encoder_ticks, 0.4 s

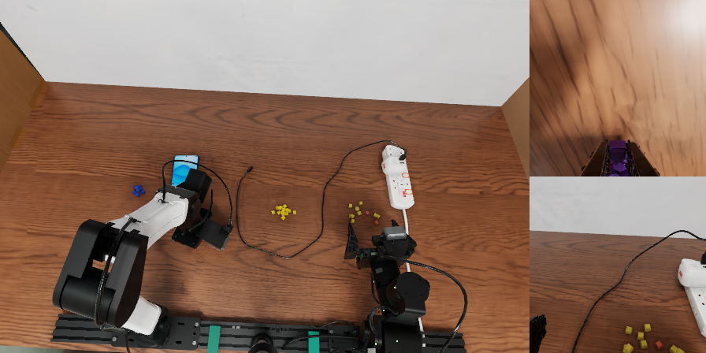R joints -5 1 0 -6 -10 -3, 242 -239 170, 99 9 -12, 10 -99 5, 95. L joints -14 94 46 -41 1 95, 243 193 18, 1 0 -100, -95 31 -1, 8. Camera -13 16 884, 46 0 -89, 5 -100 2
1993,2059,2054,1979,1932,2011,95,1893,3114,2570,1581,2056,3125,8

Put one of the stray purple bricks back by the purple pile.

1993,2059,2054,1979,1932,2011,95,1891,3130,2571,1584,2054,3123,1
